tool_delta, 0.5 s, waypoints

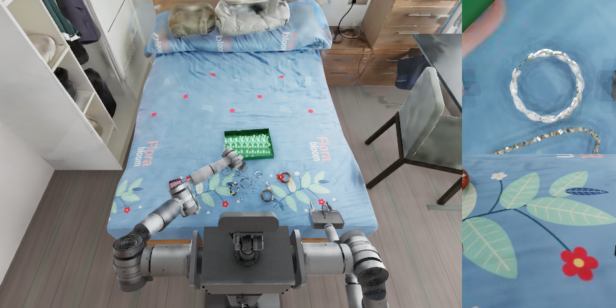R 451 1309 553, 1 38 92, 100 1 -1, 80. L 18 1362 827, 19 94 29, 78 3 -62, 80. Camera 1382, -2 83 56, 100 2 0

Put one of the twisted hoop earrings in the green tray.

R500502501500500500500 L502502498500501500497
